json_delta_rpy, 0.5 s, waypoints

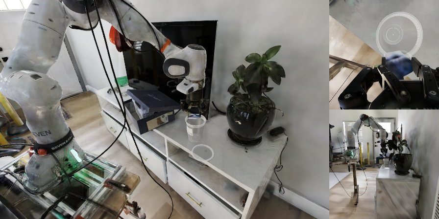R 463 -397 697, 9 3 -100, 36 -93 0, 54. Camera -203 -629 1168, 73 45 -52, 48 -88 -9

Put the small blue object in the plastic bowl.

{"arm": {"position": {"x": 39.3, "y": 3.1, "z": -4.0}, "rotation": {"roll": -1.0, "pitch": 2.8, "yaw": 2.0}, "grip": 0.15}}
